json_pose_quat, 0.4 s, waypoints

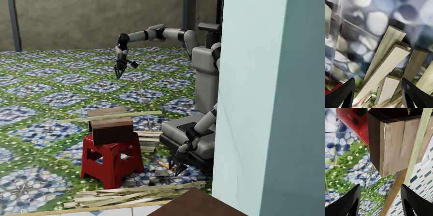R 445 -307 536, 38 38 -84, 17 87 47, 47. L 396 212 110, 28 -23 -93, -1 97 -25, 56. Camera 1286 1455 1032, -52 -78 -34, -84 55 0
{"right": {"position": [0.445, -0.307, 0.536], "rotation": [0.167, 0.131, 0.951, 0.224], "gripper": 0.047}, "left": {"position": [0.396, 0.212, 0.110], "rotation": [0.140, -0.024, 0.982, -0.122], "gripper": 0.056}}

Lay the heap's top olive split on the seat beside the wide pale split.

{"right": {"position": [0.445, -0.307, 0.537], "gripper": 0.048}, "left": {"position": [0.406, 0.292, 0.092], "rotation": [0.179, 0.073, 0.981, 0.024]}}
